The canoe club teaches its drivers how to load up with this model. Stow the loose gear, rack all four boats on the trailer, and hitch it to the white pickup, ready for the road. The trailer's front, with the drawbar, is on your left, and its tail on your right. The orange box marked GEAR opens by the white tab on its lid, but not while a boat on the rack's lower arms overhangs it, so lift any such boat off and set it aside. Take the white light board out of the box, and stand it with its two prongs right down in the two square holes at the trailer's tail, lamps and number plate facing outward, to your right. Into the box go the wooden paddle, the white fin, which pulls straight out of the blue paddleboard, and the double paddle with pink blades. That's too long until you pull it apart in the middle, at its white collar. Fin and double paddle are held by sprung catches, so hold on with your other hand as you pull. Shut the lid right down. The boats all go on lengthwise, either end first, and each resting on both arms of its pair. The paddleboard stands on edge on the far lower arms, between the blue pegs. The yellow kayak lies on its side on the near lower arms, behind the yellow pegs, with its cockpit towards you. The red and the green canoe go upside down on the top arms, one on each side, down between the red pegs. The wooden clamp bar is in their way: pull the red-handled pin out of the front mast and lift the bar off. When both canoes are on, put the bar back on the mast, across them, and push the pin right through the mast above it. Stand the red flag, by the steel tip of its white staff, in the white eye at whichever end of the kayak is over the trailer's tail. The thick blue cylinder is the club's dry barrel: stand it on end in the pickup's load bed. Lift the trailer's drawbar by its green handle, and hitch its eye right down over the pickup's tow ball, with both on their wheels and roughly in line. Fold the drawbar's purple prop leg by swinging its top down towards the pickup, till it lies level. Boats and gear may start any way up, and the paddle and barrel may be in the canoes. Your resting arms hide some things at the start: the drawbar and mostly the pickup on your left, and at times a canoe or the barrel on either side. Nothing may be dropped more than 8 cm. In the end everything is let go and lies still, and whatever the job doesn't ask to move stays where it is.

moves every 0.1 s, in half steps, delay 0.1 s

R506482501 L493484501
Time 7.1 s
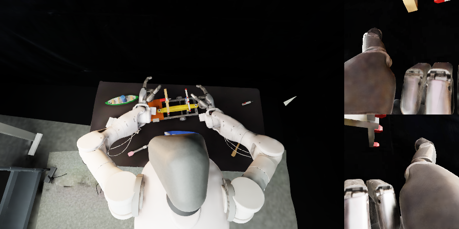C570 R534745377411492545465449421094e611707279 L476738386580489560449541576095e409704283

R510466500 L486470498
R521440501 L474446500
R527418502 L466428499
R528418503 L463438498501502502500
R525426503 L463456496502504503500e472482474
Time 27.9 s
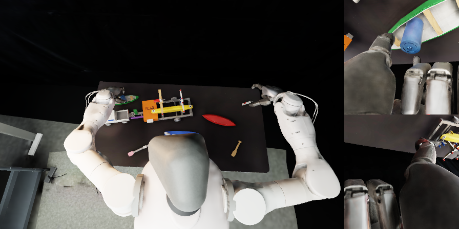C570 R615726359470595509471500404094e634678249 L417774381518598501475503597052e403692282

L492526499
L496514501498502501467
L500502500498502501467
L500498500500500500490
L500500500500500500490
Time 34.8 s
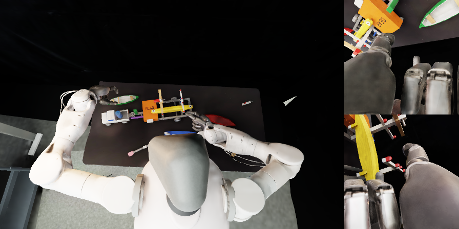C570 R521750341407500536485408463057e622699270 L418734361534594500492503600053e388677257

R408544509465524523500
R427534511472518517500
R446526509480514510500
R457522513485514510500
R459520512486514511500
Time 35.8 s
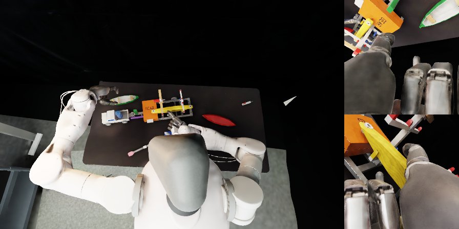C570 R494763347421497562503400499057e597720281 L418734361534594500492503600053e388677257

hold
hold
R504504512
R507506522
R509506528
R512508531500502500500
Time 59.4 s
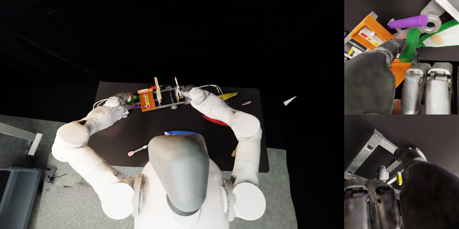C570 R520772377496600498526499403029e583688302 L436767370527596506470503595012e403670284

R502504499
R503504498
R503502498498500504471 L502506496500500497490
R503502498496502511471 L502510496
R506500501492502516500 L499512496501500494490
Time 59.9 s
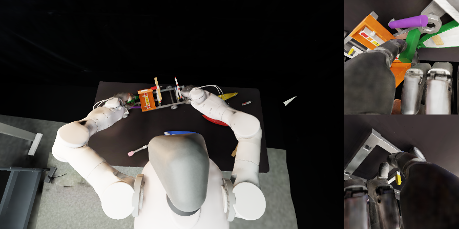C570 R520773377493600497526498403002e583689302 L436767370528596506471502596012e403671284

R508500501490502520500 L496516495499500493490
R510500503492504516500 L496516495
R508500501494502512500 L496514495500500497490
R506508501498502507500 L496510495
R506518498 L498506497
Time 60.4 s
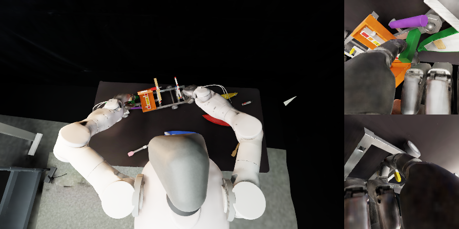C570 R520772376479597491525496403000e585692300 L437770369533594507471502596012e403673284

R503520495 L496504498
R505522496 L496502498
R505524496 L498502497
R503524495 L496504498
R503522495 L496502498
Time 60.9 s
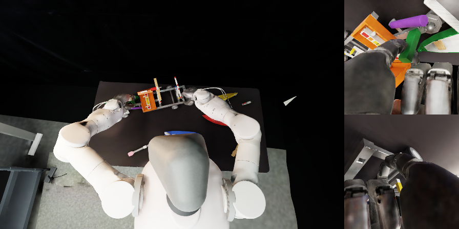C570 R520778375478597491525496403000e585694300 L437770369533594507471502596012e403673284

R505518496
R504512499
R506510498
R500500500500500500500 L500500500
R500500500
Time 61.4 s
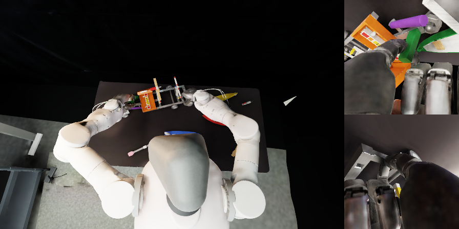C570 R519779375477597491525497403000e584696300 L436770369533594507471503596012e403673284

R503506498
R506504501
R506502501
R504504499
R506502501499500498529
R506500501499500498529
R500500500500500500516
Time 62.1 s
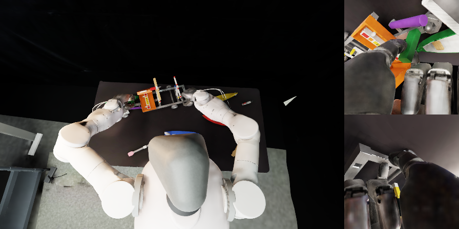C570 R518779375477597492526498403017e584695300 L436770369532594507471503596012e403673284

hold
hold
R504502502
R504502502
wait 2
R508502504499500498472
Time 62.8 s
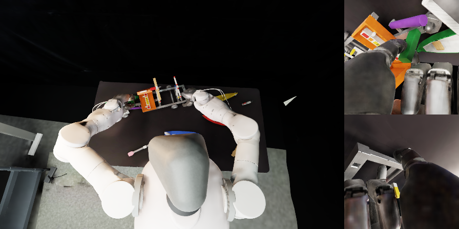C570 R518779375477597492526498403026e584695300 L436770369532594507471503596012e403673284

R512506506499498498472
R511510504
R509512505
R508516504
R500500500500500500500
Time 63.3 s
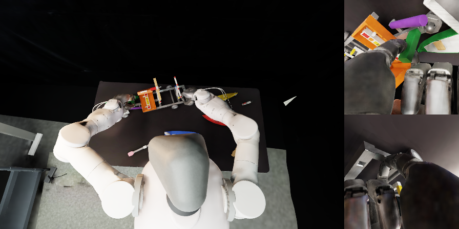C570 R520779376477597491527498404000e583696300 L436770369533594507471503596012e403673284

R500500500
R501504502
hold
hold
hold
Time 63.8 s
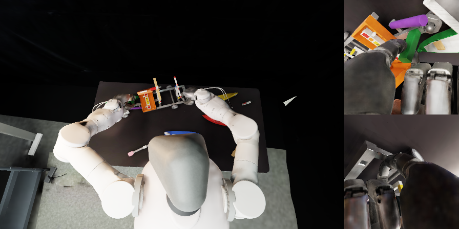C570 R520778377477597491527498404000e583696300 L436770369533594507471503596012e403673284

hold
R502498499
R502494499
R500496500500500500530
R500498500500500500530
R500500500500502500517
hold
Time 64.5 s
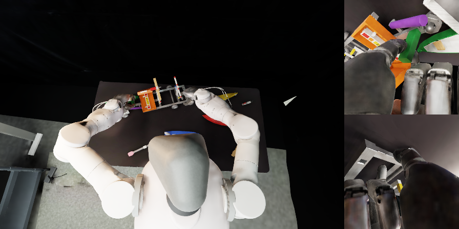C570 R520778377477597491527498404026e583695300 L436770369533594507471503596012e403673284

hold
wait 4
R502506499
R502514499499498498500
R503516500
R502514499
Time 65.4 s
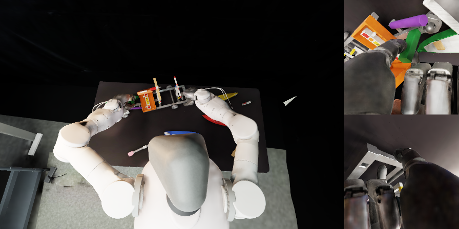C570 R520780376477597491527497404028e583696300 L436770369533594507471503596012e403673284

R500510500
R499508498
R499504498
hold
hold
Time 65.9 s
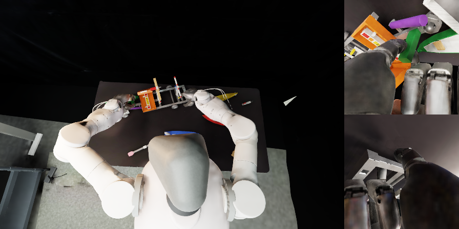C570 R520782376477597491527497404028e582697300 L436770369533594507471503596012e403673284

hold
R500500500500500500471
R500500500500500500471
R501502502500500500494
R501500502500500500493
R502500499500500500493
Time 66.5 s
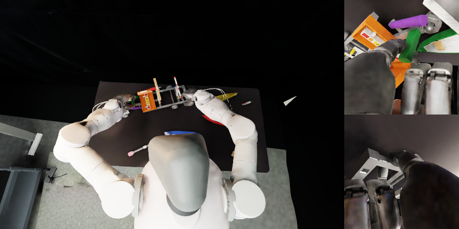C570 R520782376477597491527497404010e582697300 L436770369533594507471503596012e403673284

hold
hold
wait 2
R502500496 L502500496
R503498490500502500493 L502500493
R505496481 L503500488500502500490
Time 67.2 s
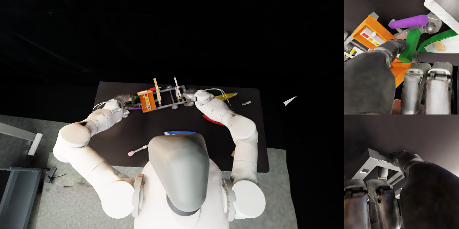C570 R520782376477597491527497404010e583697300 L437770369533594507471503596012e402673283

R507496474500504500493 L505500483500504500490
R508498465500506500493 L508500478500504500490
R510498461 L510498474500506500490
R512498457500506500493 L511498471500506500490
R513498454500506500493 L512500470502506499490
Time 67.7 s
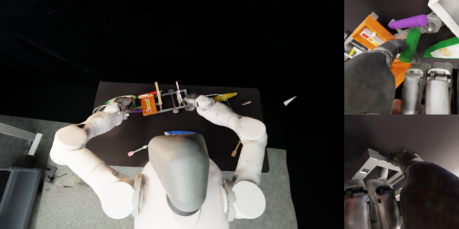C570 R522781366477597491523497403010e592694297 L438770363533594505475503597012e400672281

R513498454500506500493 L512500470502506499490
R511498453500506500493 L511498471500506500490
R511498456501506502493 L511498471
R511498459501506502493 L509500473500504500490
R508500465 L508500478500506500490
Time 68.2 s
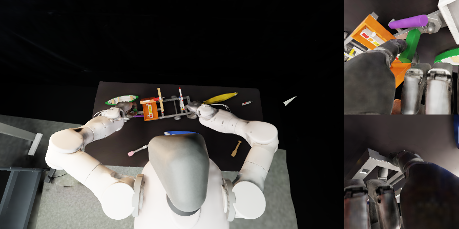C570 R526781353476597493518497402010e601692293 L442770355533594504480503598012e397671277

R508500471500504500493 L508498481
R504502479 L504500486
R503504488 L503500490500502500490
R501502494 L502500496
hold
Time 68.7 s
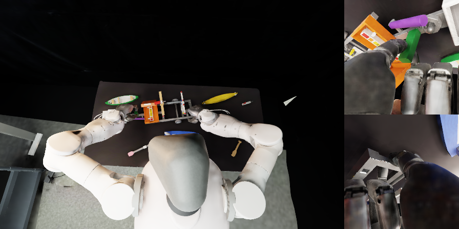C570 R527781348476597493515497401010e605691291 L443770351533594503482503598012e396671275

hold
hold
R502500499500502500522 L502500499500500500522
R502500499500502500522 L502500499500500500522
R500500500500500500514 L500500500500500500516
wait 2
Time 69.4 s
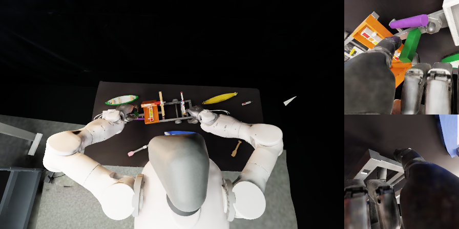C570 R527782347476597493515497401026e606691290 L443770351533594503483503598029e396670275

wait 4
R503484498 L507484502
R509470495 L514468502
R515456496 L516462500503502500524
R518446494 L513462500503504500524
R534450504500502503500 L499470488503516500511
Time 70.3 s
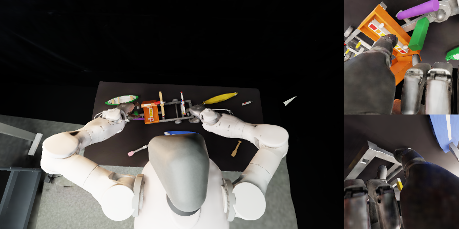C570 R529774346476597493515497401026e610687288 L446764351533594503484502599046e395668272

R550458512498502507500 L487478477503528500500
R572450520496504508500 L480482465502542506500
R589442526496504508500 L475482456501554512500
R596440529499504508500 L472490458499556521500
R599440529501504507500 L473498463498556530500
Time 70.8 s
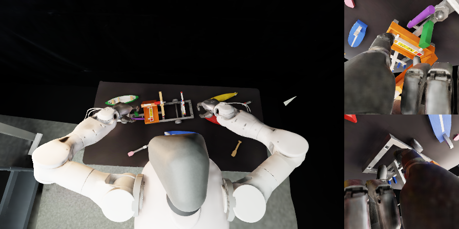C570 R547760351470595492513495401026e620681278 L442759342525596493522501598053e392666265

R601440528501504504500 L475506474498552537500
R599440526501506504500 L471512482499548541500
R598440525501506504500 L472514494504538540500
R600440523500506503500 L475516504507528538500
R590444521501506502500 L482518506507520528500
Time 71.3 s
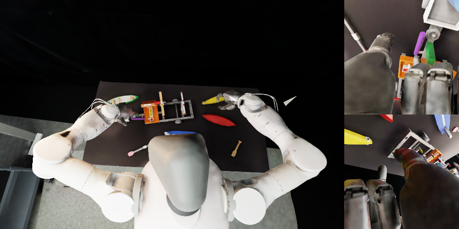C570 R574744358465593493509496400026e628676267 L434761336485598490558516580053e395660269

R579450519501506502500 L489518506506514518500
R557466514 L494526502505506509500
R535478508501502502500 L498532501
R515490503 L500518500
R504498499 L502504499
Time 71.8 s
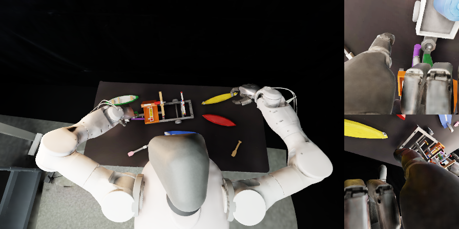C570 R590734362463593496505497400026e629674263 L432768337473596496562521576053e398659275

hold
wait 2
L496508501
L493518501497500500500
L489526499
L488530497
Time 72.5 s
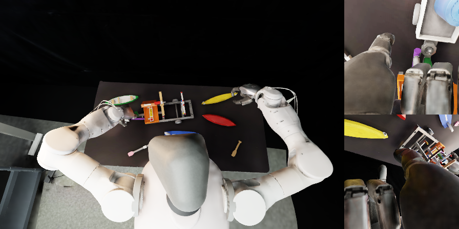C570 R590734362463593496505497400026e629674263 L431770337473596495562521575053e399661276

L489526499
L494520499
L497512500
hold
hold
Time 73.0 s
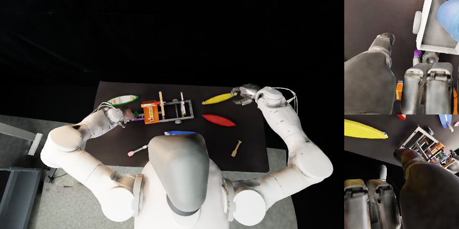C570 R590734362463593496505497400026e629674263 L429776337473596495562521575053e400663278

hold
L500484500
L500468500
L507468499503498495481
L514472499504498489481
L530478499506496475494
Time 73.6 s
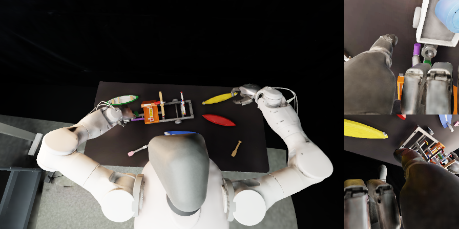C570 R590734362463593496505497400026e629674263 L430770337476597496562519576039e397662274

L546484497509492463500
L557478498515490455500
L565470502522488450500
L562458502527486456500
L558446503527486463500
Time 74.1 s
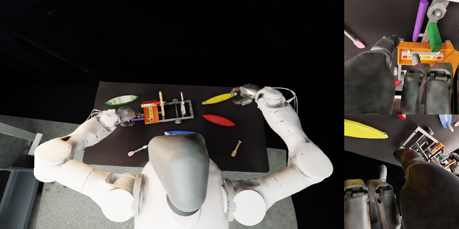C570 R590734362463593496505497400026e629674263 L445762337514598511556483581035e392667265

L550438502524490476500
L541436501521492488500
L532434505518492504500
L525434509515492516500
L522438521514488527500
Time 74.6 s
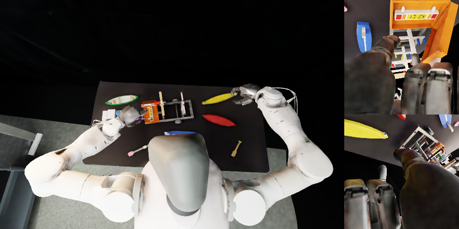C570 R590734362463593496505497400026e629674263 L457746338523592532547461579035e388669255

L516442530512484539500
L517456538507480541500
L516472543502476539500
L517492538495476532500e549454591
L519508531487474526500e554472588
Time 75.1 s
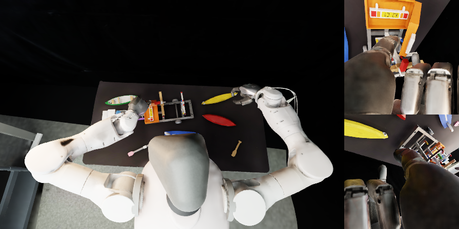C570 R590734362463593496505497400026e629674263 L461734348484591538542471586035e393660265

L514522524488480514500
L512528519493490508500
L506530513497494505500
L501532512
L501520507
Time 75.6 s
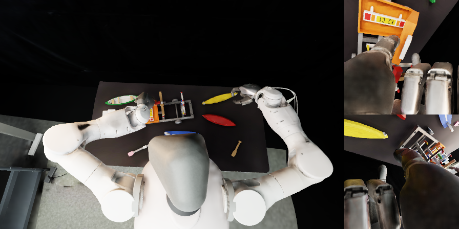C570 R590734362463593496505497400026e629674263 L464740354470591529533481592035e403657280

L501504502
hold
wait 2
L497496510499500498500
L495492519
L494484531
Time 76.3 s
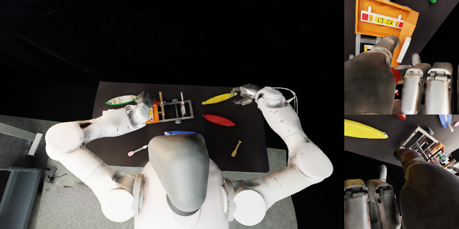C570 R590734362463593496505497400026e629674263 L463741356470591529533482593035e404658282

L495480539
L496480547
L494484551
L492488552
L494492551
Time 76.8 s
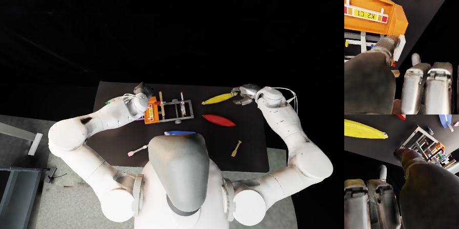C570 R590734362463593496505497400026e629674263 L461736368470591529533482593035e407656285

L497496541
L498500532e508512514
L497502525e506512511
L495502519
L500500510
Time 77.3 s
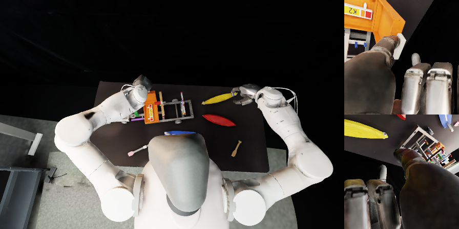C570 R590734362463593496505497400026e629674263 L460736378470591529533482593035e411657288

hold
hold
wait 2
L501490489
L503480478
L503474472498502497495
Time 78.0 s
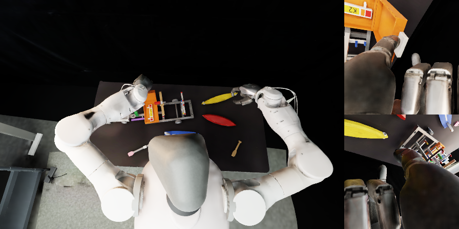C570 R590734362463593496505497400026e629674263 L461734377470591529533482592035e410657288

L504474469496504495495
L503488465494510489500
L503500462491518482500
L498518461491522482500
L492532461493526485500
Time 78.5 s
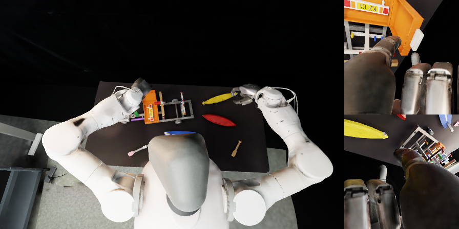C570 R590734362463593496505497400026e629674263 L462731367483595526541483589031e403657280

L486558460497534492500
L482576458500538500500
L487586457498544504500
L492586461498548507500
L508578465493550508500
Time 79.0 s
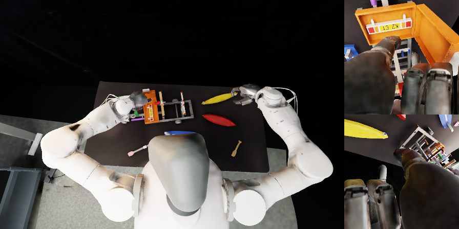C570 R590734362463593496505497400026e629674263 L459749356495596527571484569031e400663278

L525572470488552507500
L522556485485548510500
L515544496484542512500
L510526503490530510500
L504516502493520508500
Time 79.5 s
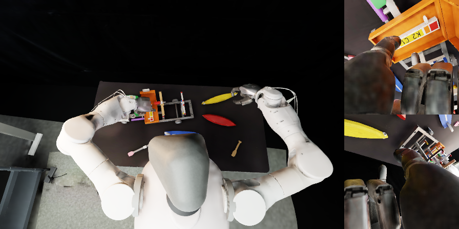C570 R590734362463593496505497400026e629674263 L462765351497598517594497534031e409667289

L501508502498508504500
hold
hold
hold
hold
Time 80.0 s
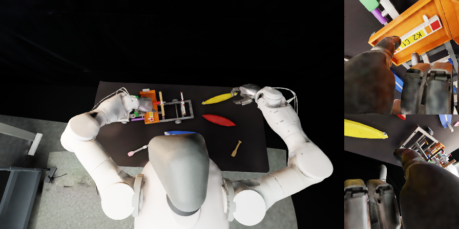C570 R590734362463593496505497400026e629674263 L463767352495599516596500528031e412668292

L502512499
L504524499
L507532499
L507536499
L507532499e524508517
L507528499e524506517
